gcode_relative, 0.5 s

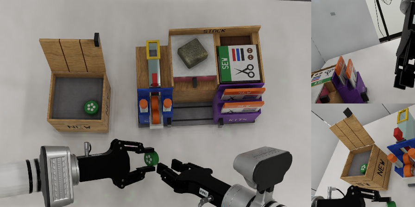R 263 -13 151, 41 70 -58, 31 -71 -63, 31. L 280 32 124, 22 -90 -37, -94 -10 -34, 29. Camera 165 10 905, 28 1 -96, 5 -100 0

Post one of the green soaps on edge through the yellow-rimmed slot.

T1 G91 G1 X10.4 Y15.9 Z-15.1 A0.0 B0.5 C-0.5 S31.9
T2 G91 G1 X-0.5 Y-0.2 Z0.5 A0.0 B0.0 C0.0 S0.0
